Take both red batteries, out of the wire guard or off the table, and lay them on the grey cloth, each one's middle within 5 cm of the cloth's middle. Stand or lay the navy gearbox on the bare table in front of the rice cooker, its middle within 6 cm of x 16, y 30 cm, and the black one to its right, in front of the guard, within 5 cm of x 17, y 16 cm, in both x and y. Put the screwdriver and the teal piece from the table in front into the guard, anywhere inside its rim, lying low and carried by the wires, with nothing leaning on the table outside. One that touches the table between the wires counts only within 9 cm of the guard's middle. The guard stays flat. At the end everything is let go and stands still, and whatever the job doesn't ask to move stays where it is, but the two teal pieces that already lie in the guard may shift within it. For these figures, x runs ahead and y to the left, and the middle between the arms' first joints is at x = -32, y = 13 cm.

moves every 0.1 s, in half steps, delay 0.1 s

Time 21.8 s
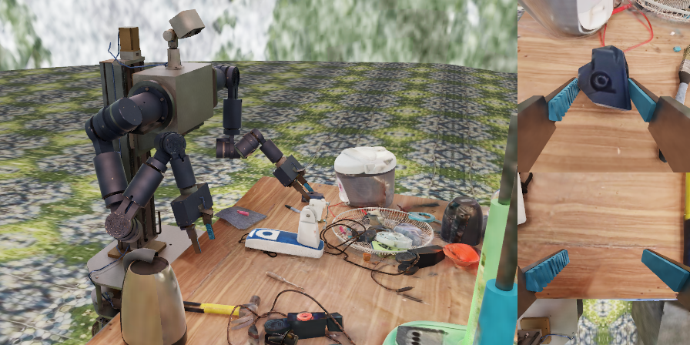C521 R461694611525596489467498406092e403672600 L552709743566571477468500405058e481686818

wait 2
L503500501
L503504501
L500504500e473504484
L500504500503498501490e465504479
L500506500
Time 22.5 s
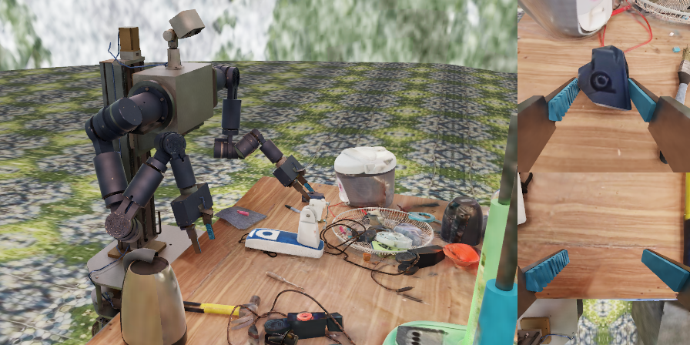C521 R461694611525596489467498406092e403672600 L552709743567571477467500405058e479687818

hold
L500504500
L500504500e471504491
L501504502e466504489
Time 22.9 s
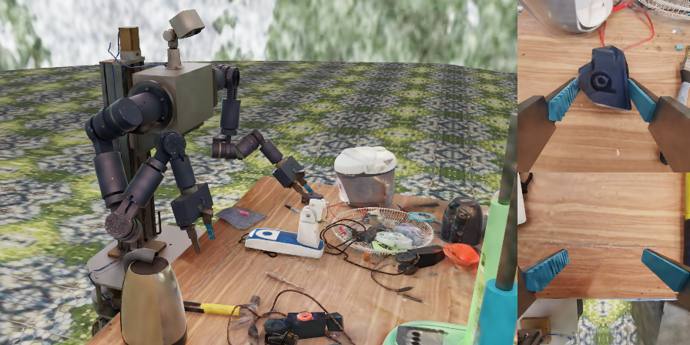C521 R461694611525596489467498406092e403672600 L552710742567571478468500405058e477687816

L498506501
L500506500
L500504500
L500504500e481502494
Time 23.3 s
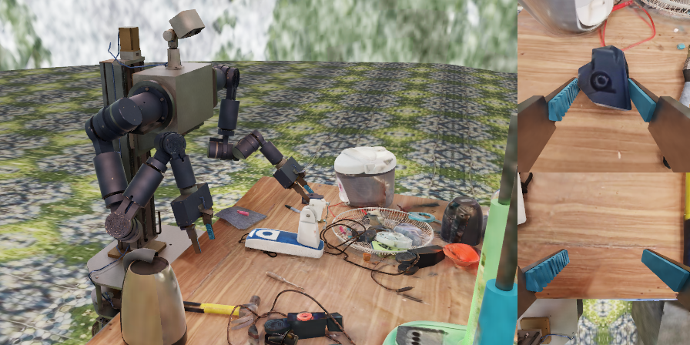C521 R461694611525596489467498406092e403672600 L552711742567571478468500405058e473687814

L500504500e476502492
L500506500
L500500500
L500500500
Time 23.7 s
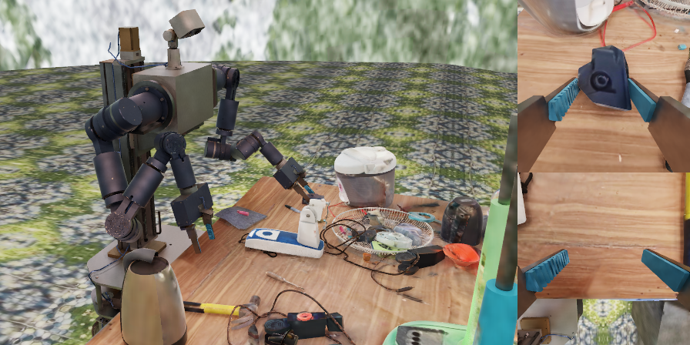C521 R461694611525596489467498406092e403672600 L553711742567571478468500405058e470687813

hold
hold
L500500500500500500517
L500500500500500500517
L500502500500500500505
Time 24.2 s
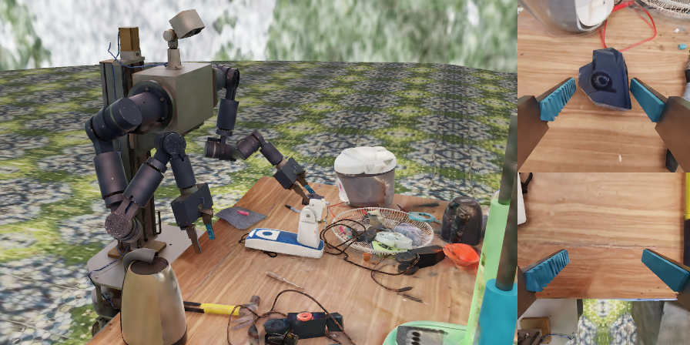C521 R461694611525596489467498406092e403672600 L553711742567571478468500405071e470687813

hold
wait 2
L501488497
L501476496
L507458472500500500485
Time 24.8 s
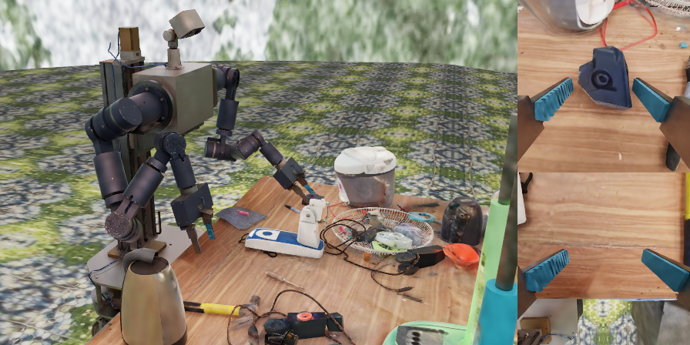C521 R461694611525596489467498406092e403672600 L553711743567571478469500405075e471687812

L514442450500500500485
L512448451500500500460
L511460460499500498463
L507478478500500500482
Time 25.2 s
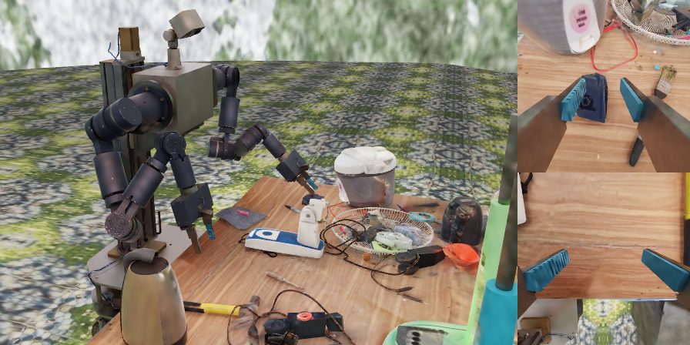C521 R461694611525596489467498406092e403672600 L555700734567571478469500405036e475683802

L502494495
hold
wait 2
L503500490499500498500e502500499
L510504469498502494500e508496493
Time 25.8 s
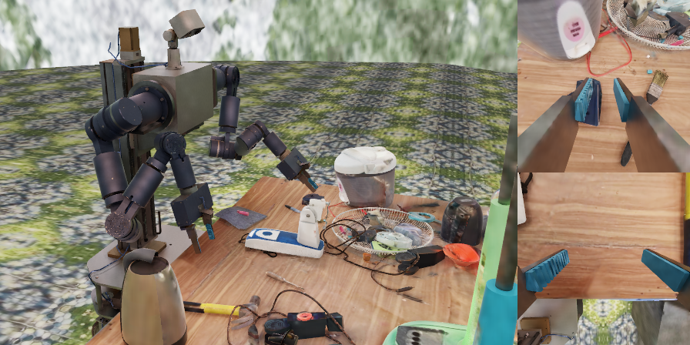C521 R461694611525596489467498406092e403672600 L555699732567571478469500405027e476681799

L518508444497502491500e516490486
L523514423497504491500e523482477
L525520412496506489500e528478471
L522526413496506489500e526476473
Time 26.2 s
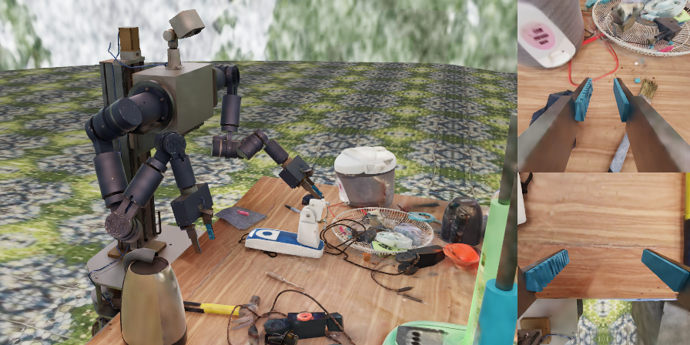C521 R461694611525596489467498406092e403672600 L559702718570567475466500406026e480678796

L517532419497508492500e526474471
L513528431498506494500e523476475
L509524450498506494500e518480481
L505516473e510490492
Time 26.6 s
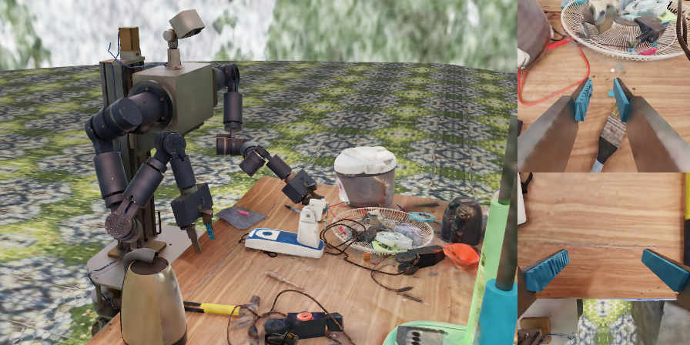C521 R461694611525596489467498406092e403672600 L562709702573562470462500407026e485674790

L503506490e502496495
L501500497
hold
hold
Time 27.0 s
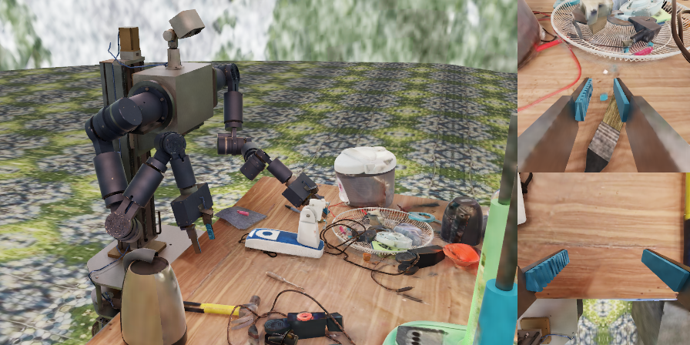C521 R461694611525596489467498406092e403672600 L563710700573561469461500408026e487672789

hold
L504492505501498502500e504498501
L516472522502496506500e516494503
L524448538503496509500e531492508
L520432548505498513500e544486510
L506424547507504514500e551482511
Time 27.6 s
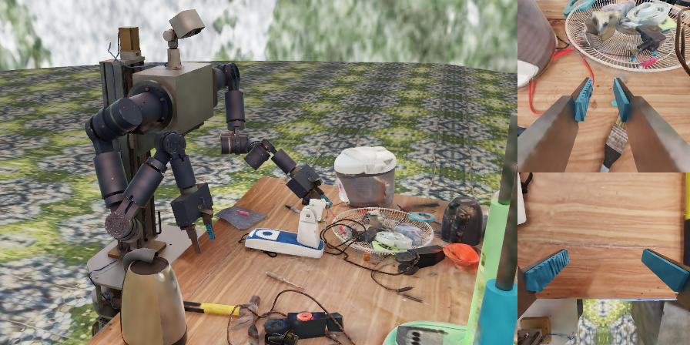C521 R461694611525596489467498406092e403672600 L566702705570566472463500407026e490671790

L494424543508512516500e550478509
L483430534507516514500e544478510
L477444525506516511500e537482508
L485466516505512507500e524488506
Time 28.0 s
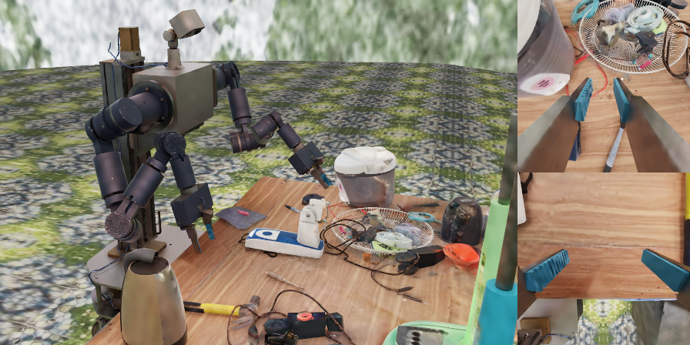C521 R461694611525596489467498406092e403672600 L564686714560574470455501411026e500667792

L494488506e508496504
hold
hold
hold
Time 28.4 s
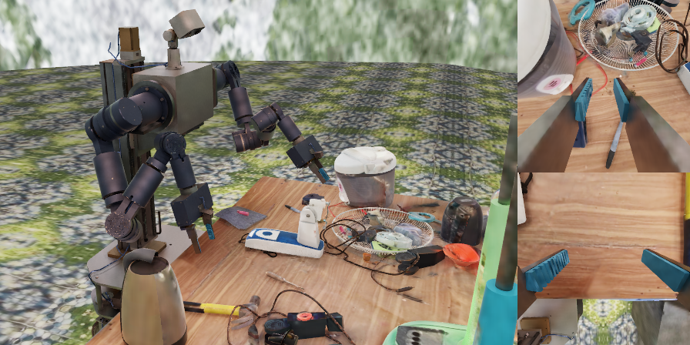C521 R461694611525596489467498406092e403672600 L563683715557576469451502413026e503665793

hold
L504486511e507496502
L509452537499504504500e524486506
L509412567501508508500e541472508
L505386583500512506500e550460509
L495382587499518503500e548458510
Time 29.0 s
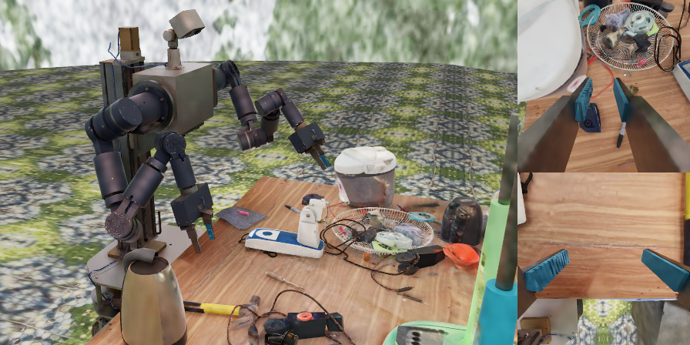C521 R461694611525596489467498406092e403672600 L564667728552579466445500416026e509660794

L488402577500520500500e542462510
L490438548499514498500e526474508
L496478518e510490503
L499496504
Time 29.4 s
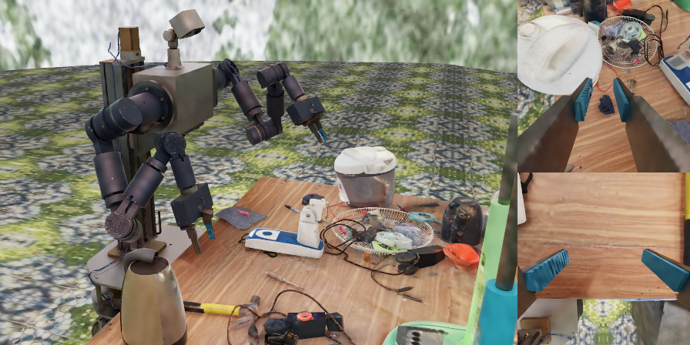C521 R461694611525596489467498406092e403672600 L562652739549578461437500422026e516654796

hold
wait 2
R508502505e505500502
R530506519504500499500e520500508
R561510539509498497500e540502515
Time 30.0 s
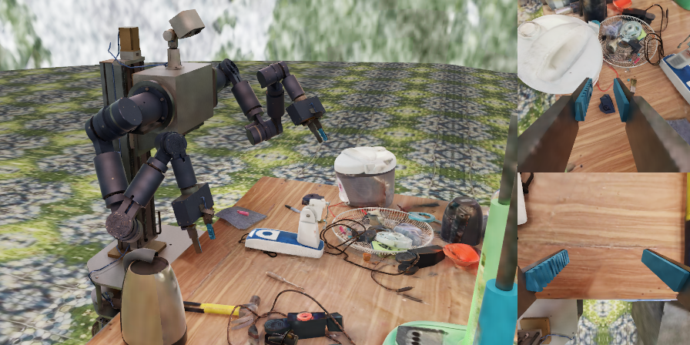C521 R463695612526596489467498406092e405672601 L562652739549578461437500422026e516654796

R588512562511496496500e559500523
R610512581512496493500e576496532
R629510596512494491500e588488538
R640504609509494490500e600478547
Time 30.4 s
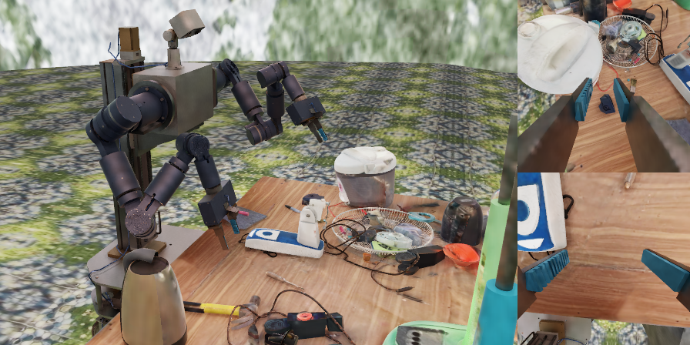C521 R484698627529596498470508405092e418671606 L562652739549578461437500422026e516654796

R644496620507494489500e605468555
R645490628502492489500e607458561
R640482628498492488500e603446567
R635472625495492485500e596440571
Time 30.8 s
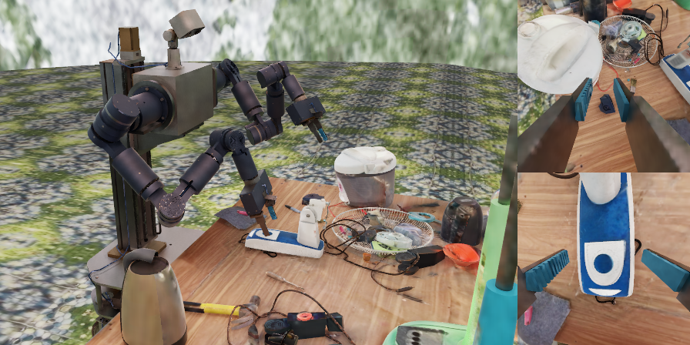C521 R514697653536593503475513404092e440664618 L562652739549578461437500422026e516654796

R625466616492494479500e581436571
R617460604490494478500e570432570
R604454594488494479500e560432572
R592450577487496477500e545436566
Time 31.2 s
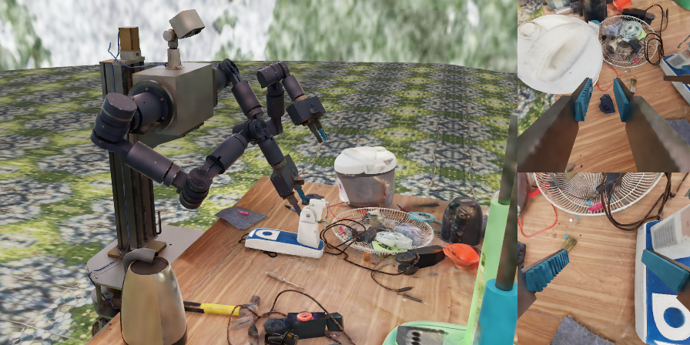C521 R541690677549587499481510402092e457650633 L562652739549578461437500422026e516654796

R578450563488498479500e534444558
R561456546491498482500e524454549
R545464535493498486500e515466535
R526478518495500491500e508480523
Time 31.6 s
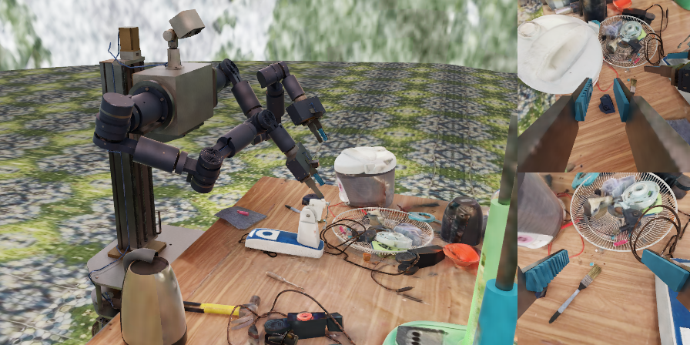C521 R558680690562578493483504401092e464639645 L562652739549578461437500422026e516654796

R509490507e503492508
hold
hold
hold
